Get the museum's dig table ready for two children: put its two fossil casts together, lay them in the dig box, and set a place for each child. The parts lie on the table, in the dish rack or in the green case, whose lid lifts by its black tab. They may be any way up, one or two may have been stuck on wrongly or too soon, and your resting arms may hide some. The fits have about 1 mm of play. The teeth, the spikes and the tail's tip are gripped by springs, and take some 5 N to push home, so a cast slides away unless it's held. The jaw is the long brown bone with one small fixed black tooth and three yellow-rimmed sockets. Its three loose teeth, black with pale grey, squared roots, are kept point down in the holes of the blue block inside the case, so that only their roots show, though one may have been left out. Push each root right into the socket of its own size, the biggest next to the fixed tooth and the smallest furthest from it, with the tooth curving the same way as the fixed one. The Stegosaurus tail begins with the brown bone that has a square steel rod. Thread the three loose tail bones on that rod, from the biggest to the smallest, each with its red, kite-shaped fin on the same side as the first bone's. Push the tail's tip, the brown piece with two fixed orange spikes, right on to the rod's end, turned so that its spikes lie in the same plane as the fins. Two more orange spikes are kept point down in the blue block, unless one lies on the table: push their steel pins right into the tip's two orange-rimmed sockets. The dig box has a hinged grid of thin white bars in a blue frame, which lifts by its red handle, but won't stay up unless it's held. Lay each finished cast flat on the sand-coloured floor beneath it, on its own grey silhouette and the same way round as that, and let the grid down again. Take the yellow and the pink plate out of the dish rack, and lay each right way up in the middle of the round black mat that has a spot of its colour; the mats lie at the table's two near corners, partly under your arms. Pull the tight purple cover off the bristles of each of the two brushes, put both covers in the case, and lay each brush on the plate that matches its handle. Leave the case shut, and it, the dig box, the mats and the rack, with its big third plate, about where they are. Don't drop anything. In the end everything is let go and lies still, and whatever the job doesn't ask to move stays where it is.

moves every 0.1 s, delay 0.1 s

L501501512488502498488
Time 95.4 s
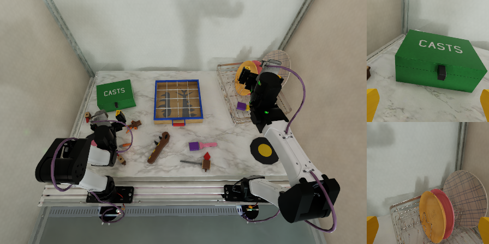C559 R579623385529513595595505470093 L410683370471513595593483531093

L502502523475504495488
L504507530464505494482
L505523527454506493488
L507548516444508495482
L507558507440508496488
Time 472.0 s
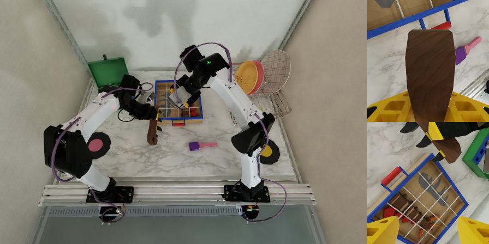C559 R496648368454588513429455555054 L470674359557582510580447472021

R506505505503501493500 L501501482490502498490
R507505505503501493500 L501500483490502498490
R507505505503501493500 L501500483491502498490
R506505505503501494500 L501500483491502498490
R506505505503501494500 L501501483491502498490
R507505504503501493500 L501501483491502498490
R507505504503500493500 L501501483491502498490
R504504504504500493507 L497501484479495495490
R501503504505499493507 L492501485468489492490
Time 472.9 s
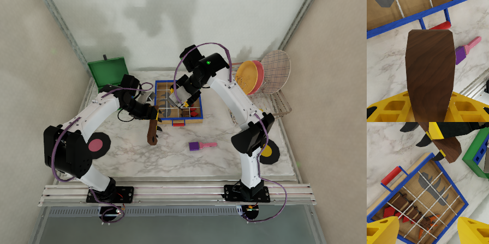C559 R496648368454588514429455554056 L470674359557581509580447473021

R498501506507499493512 L488502488460483491490
R495499509509499494508 L486502486456480491490
R498496507510499494508 L489500481453480490490
R500493504512499495500 L491498479452479489490
R501493502512499495500 L495497479451479490490
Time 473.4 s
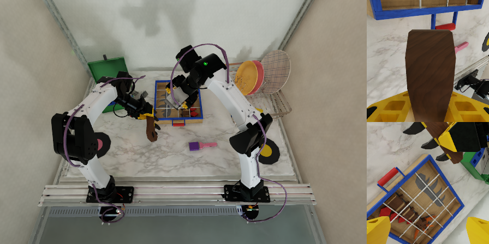C559 R493648367455588516427454551073 L464676363565575493575436517021

R502493501512499496500 L498496478450478491490
R505488500512500497500 L503494477449478492490
R506484500513501499500 L506493476448478493490
R507483500512502499500 L512493475447478495490
R506485499511503499500 L518494474446479497490
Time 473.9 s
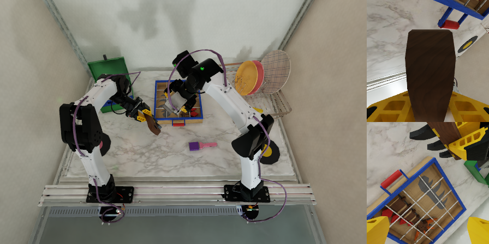C559 R492650364458589516425455548073 L463678362573565480563448558021

R506487500510503499500 L520496470443479500490
R506489500510504499500 L521499468441479501490
R506488500510504499500 L524500472443479501490
R506487500510504500500 L524501476445479501490
R506487499511503500500 L523502476444478502490
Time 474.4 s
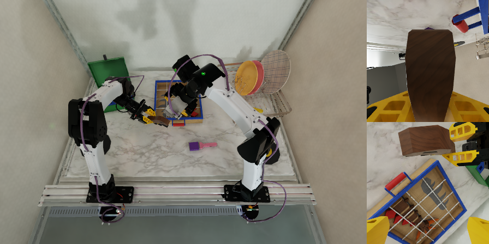C559 R493651360458589517424455547073 L469680359579554470544484588021

R507488498511503500500 L523502477444478502490
R504495497511503499500 L523501478445479502490
R500500497511503499500 L523500480446479502490
R494514505510503498500 L520496481452481501490
R490524514508503498500 L517492482457483500490
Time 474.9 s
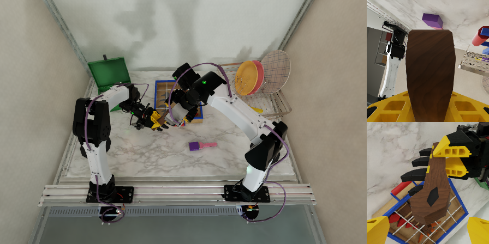C559 R493654354459589518423455545073 L476682356585542467521532593021

R491518519508504498500 L513490485466487499490
R493510520508504499500 L510488486472491499490
R495504518509503499500 L507487487480494497490
R498505515508502497500 L506487486486497497490
R500504513507502496500 L505488485488498497490
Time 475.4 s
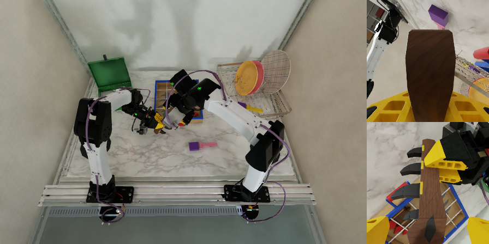C559 R491660355458588520423453544073 L480683355588536468508554584021

R500502513506503497500 L504488484488498497490
R501500508504503497500 L501491484488499499490
R501498503501502497500 L497494484489499501490
R501498503501502497500 L498493484489499500490
R501498504501502497500 L498493484489499500490
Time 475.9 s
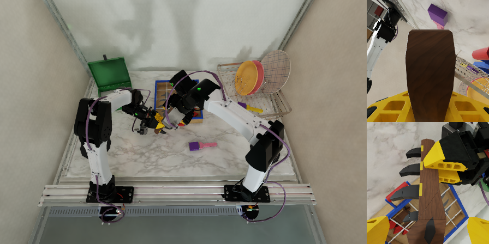C559 R490660355458588520423453544073 L480683356588535469507555583021

R501498504502502497500 L498493484489499500490
R501499504502502497500 L498493484489499500490
R501499504502502497500 L498493484490499500490
R501499504502502497500 L498492486490499500490
R501499504502502497500 L499490489492500500490
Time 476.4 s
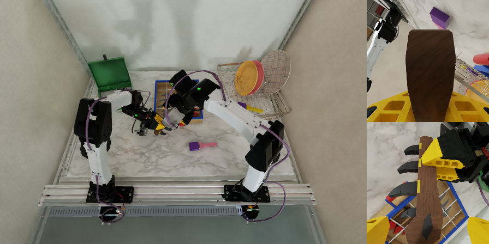C559 R490660355458588520423453544073 L480684354588535468507557582021

R501499504502502497500 L499489490493500500490
R502499504502502497500 L499489490493500500490
R502499505502502497500 L499489490493500500490
R503500505502502497500 L499489490493500500490
R504500505502502497500 L499489490493500500490
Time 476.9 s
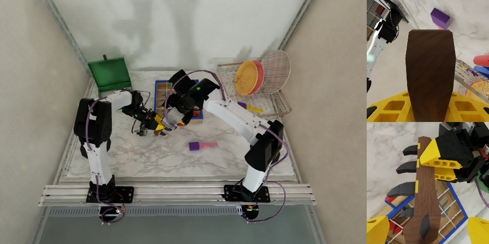C559 R490660355458588520423453544073 L480684354588535468507558581021

R504500505502502497500 L499489491494500499490
R504500505502502497500 L500491493495500499490
R504500505502502497500 L500494495496499499490
R503500505502502497500 L500495497497499499490
R503500505502502497500 L500495497497499499490
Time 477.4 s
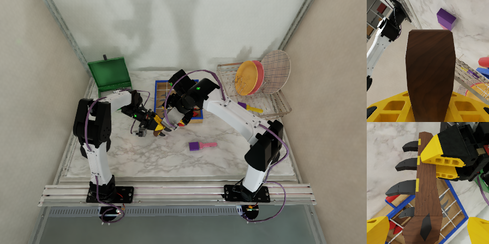C559 R490660355458589520423454544073 L479682352588534466507561579021

R503500505502502497500 L501496497497500499490
R504500505502502497500 L501497497497500499490
R504500505502502497500 L500497497497499499490
R504500505502502498500 L501497497497499499490
R504500505502502498500 L501497497497500499490
R503500505502502498500 L501498497497500499490
R503500505502502498500 L501498497497499499490
R503500505502502498500 L501498497497499499490
R503500505502502498500 L501498497497500499490
R503500505502502498500 L501498497497499499490
R503500505502502498500 L501498497497499499490
R503500504502501498500 L501498498497500499490
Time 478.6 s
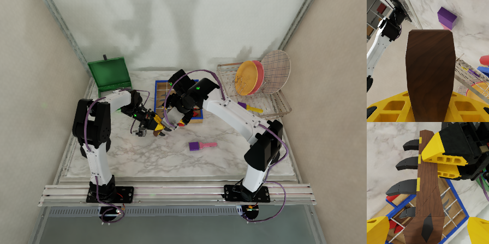C559 R490660356459589520423454545073 L479682352588535467507560580021

R502500502 L501499498497500499490
R502500501 L501499498497499499490
L501498498497499499490
L501499498497500499490
R496509503503500500500 L500499499498500499490
R491518506505500501500 L500500500500500500490
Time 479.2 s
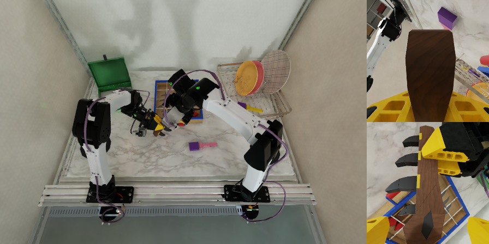C559 R490660356460589522423455545073 L479682352588535467507560579021

R488524507505500501500
R486524508505500502500
R485517510505500503500
R486516511504500503500
R487517510503500502500
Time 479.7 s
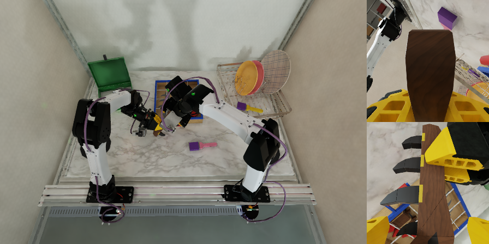C559 R488667357461589524422454543073 L479682352588535467507560579021

R489518509503500502500
R491514506503499501500
R494510505503498501500
R495506504503499501500
R496505503
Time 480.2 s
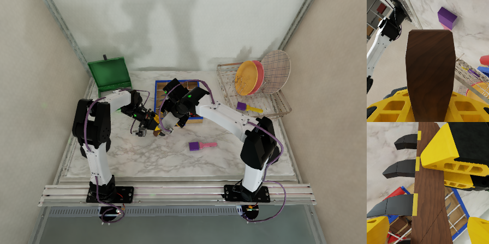C559 R486671359461589525422454542073 L479682352588535467507560579021

R497502501501500501500
R498499498499500501500
R499499498
R499499499
R499499499
R499499499
R499499499
R499500499
R499500499
R499500499
R499499499
R499500499
R499499499
R499499499
hold
R499500499500500500465
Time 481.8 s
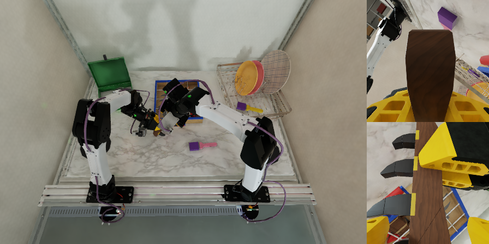C559 R485671359460588525423453543073 L479682352588535467507560580021

R500500500500500500465
R500500501500500500460
R501500502501500500462
R502501502501500499467
R502501502501500499467
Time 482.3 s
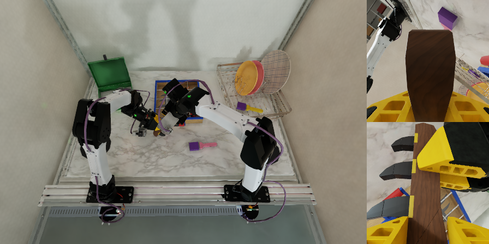C559 R485670358460588525423453543035 L479682352588535466507560579021

R502501502501500500467
R502501502
R502501502
R502501502
R502501502
R501501502
R501501502
R501501501
R501501501
hold
R501501501
R501501501
R501501501
hold
L500500500500500500516
L500499500500500500516
L500499500500500499514
R499495503
R498493504
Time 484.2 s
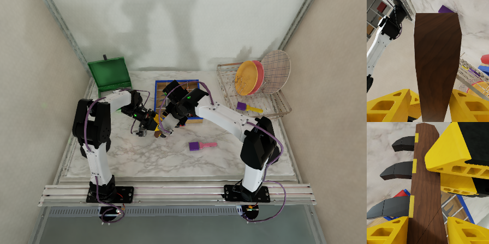C559 R486673358461589523422455543035 L480681352588534467507560579035

R497493503 L499502499
R498495504502500501490 L489497505505500497500
R500497505502500500490 L479493511511499493500
R500497505 L473490514517499490500
R499497504 L471490514521501489500
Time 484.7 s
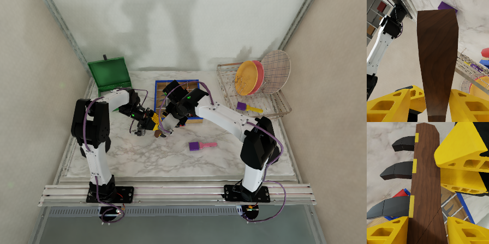C559 R486673358462589524422455543035 L475679354590531471509553585035

R506489506503506506490 L477496506522507493500
R513482507504512511490 L482503500523512497500
R527480502502522517490 L491505493525517500500
R536472498502531522490 L497506488528521504500
R539469495501537526490 L498508487531524506500
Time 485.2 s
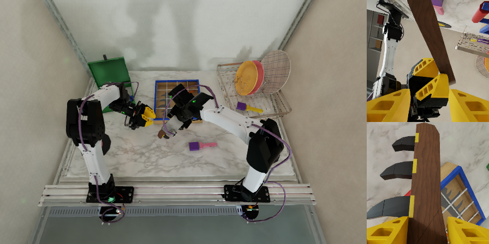C559 R493675356461588527428453552035 L469674356591532474519523595035

R537470495500539528490 L498507487533526507500
R536475497499541528490 L498507489536528506500
R536479499498541528490 L497506492539529506500
R535480500498542528490 L496506495541530506500
R535480501498542529490 L496507497542530506500
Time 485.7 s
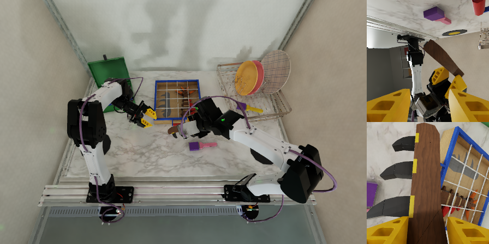C559 R512672350458580543471443577035 L469675354582547466545486588035

R533480503499542529490 L496507498541531506500
R533482504499542529490 L496507500541532506500
R531483506499543529490 L497508504541533506500
R530485507499543528490 L497509506541533506500
R528486510500543528490 L499509509541534506500
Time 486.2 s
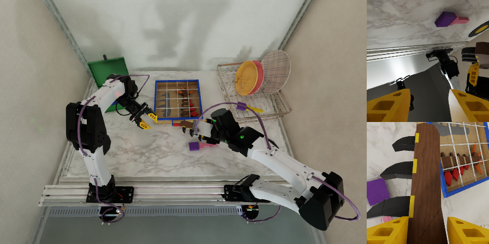C559 R526672346463573558525448582034 L469675350568563462571457555035

R528487511500543528490 L500509512541534506500
R525488512500543529490 L503509517541534506500
R523488512501543529490 L505509520541534506500
R524497511499544525490 L508509524542534506500
R527506509496545522490 L510508526542535506500
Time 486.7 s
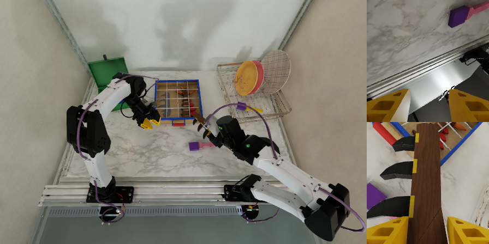C559 R537674346477570568571465561034 L471676348551579466585447505035

R527505510497544521490 L513508530542534506500
R528505510497544521490 L516506533542534506500
R524498510499539519490 L517510533541534506500
R521491511501535518490 L517512533539534507500
R516489510502527514490 L518512533539534507500
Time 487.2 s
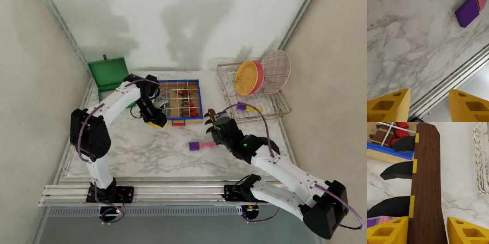C559 R545678348495571570598489519034 L478679351534592479575460448035

R512487509504521511490 L519511534539533507500
R508484509505514507490 L520509534540533506500
R506484508505509503490 L520508535540533506500
R505484508505506502490 L522505537540533505500
R504484508504506502490 L524503538541532505500
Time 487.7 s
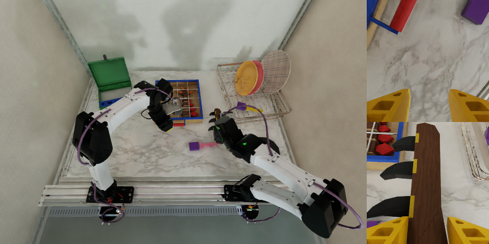C559 R547679348499571570600495506034 L483683353525597496550484415035

R498486505503504504490 L525502538540531504500
R492488502502501505490 L525501538539529503500
R492488502502501505490 L525513540534524503500
R494488503502501504490 L525525541529520503500
R494488503502501504490 L523528539523512501500
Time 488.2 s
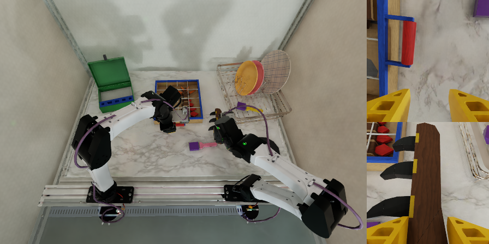C559 R547679349499572570600497505034 L490687357523596516514513402035

R494488503502501503490 L522530537518506500500
R494488503502500503490 L518527533514502500500
R494488503502500503490 L515522528512500500500
R494487503502500503490 L513515524511499500500
R494487504502500503490 L511511522510498500500
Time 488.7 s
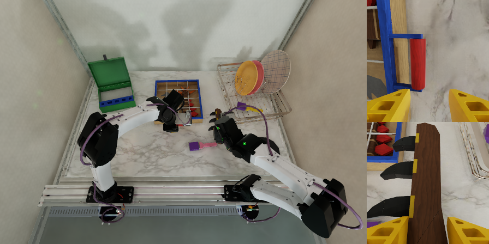C559 R547679348499572570600497504034 L493694362525594522505521402035

R494487504502500503490 L510511520510498500500
R494487504503500504490 L509511520510499501500
R494486504503501503490 L507508516507500500500
R494486504503501503490 L505505512505500500500
R495486504503501503490 L505505512505500500500
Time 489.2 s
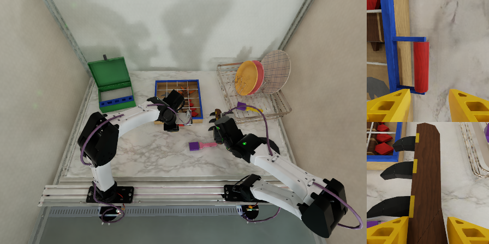C559 R547679348499572569600497505034 L494694363525594523505523403035

R495486504503501503490 L505505512505500500500
R495486504503501503490 L505505512505500500500
R495486504503501503490 L505505512505500500500
R495486504503501503490 L505505512505499500500
R495486504503501503490 L505505512505499500500
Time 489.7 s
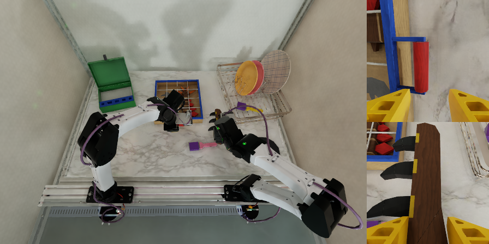C559 R547679348499572569600497505034 L494694363525594523504523403035

R495488504503501503490 L505505512505499500500
R497493503 L505505512505499500500
R500497501 L505505512505499500500
L505505512505499500500
L505505512505499500500
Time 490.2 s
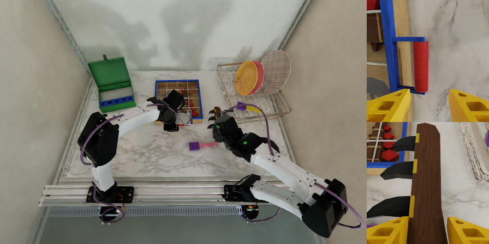C559 R546676349497571571600500504034 L494694363525594523504523403035

L505505512505499499500
L504504511504499499500
L503501508504499499500
L502501506
L501501506
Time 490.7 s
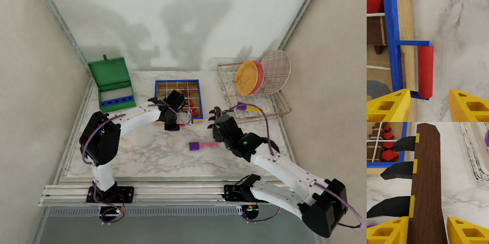C559 R546676349497571571600500504034 L495695364526593525505524403035

L501501505
L501501504
L501501504
L501502504
L501502504
L501501504
L501501504
L501502504
L501502504
L501502504
L502515507502499501500
L504529510502499503500
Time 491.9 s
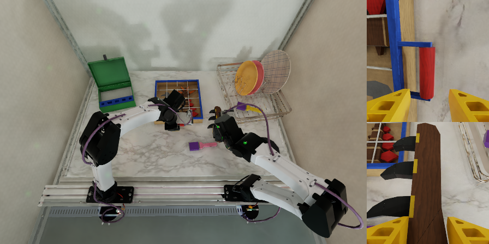C559 R546676349498570571600500504034 L495695365526593525505525403035

L505534509
L505531507
L507520506
L509512506503500498500
L507508504
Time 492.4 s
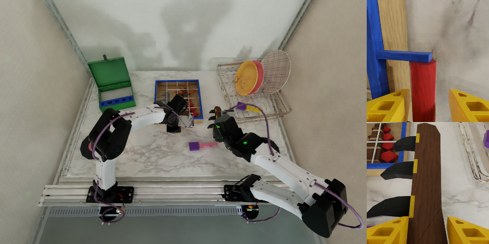C559 R546676349498570571600500504034 L496706367523594525504525403035

L505506503501498498500
L504505504501499499500
L503505504
L503499504502500498500
L503494505502500497500
L503494505502500497500
L503494505502500497500
L503494505
L504495505502500498500
L504494504502500497500
L504495504
L503494505
L504495504
L504494504
L504495504
L504495504
L504495504
L504495504
L508488509503500495500
L513481514505500492500
L513481513504499492500
L512482513504498492500
